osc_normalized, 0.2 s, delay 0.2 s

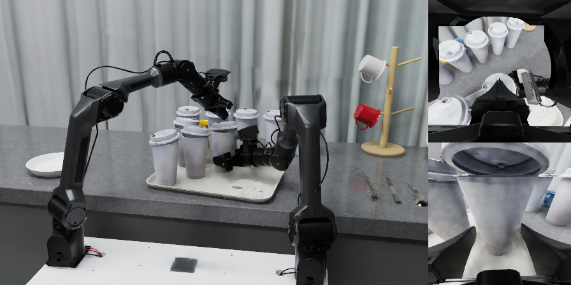R 409 -42 49, 54 81 -22, 83 -55 1, 89. L 410 -31 188, 56 -45 -70, -62 -78 1, 0. Camera -910 -228 513, 94 16 -30, 17 -99 0

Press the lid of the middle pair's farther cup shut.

[-0.007, -0.003, -0.018, -0.005, 0.005, 0.009, -0.41, 0.004, 0.004, -0.004, -0.003, 0.008, 0.002, 1.00]
